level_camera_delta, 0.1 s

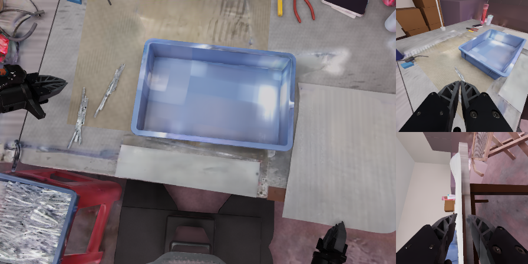R 407 847 -71, 48 14 87, -7 99 -13, 25. L -319 685 278, 60 65 47, 62 0 -78, 0. Camera 850, 2 97 23, 100 -2 0

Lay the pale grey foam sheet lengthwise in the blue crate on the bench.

R503499506501500500499 L500500500
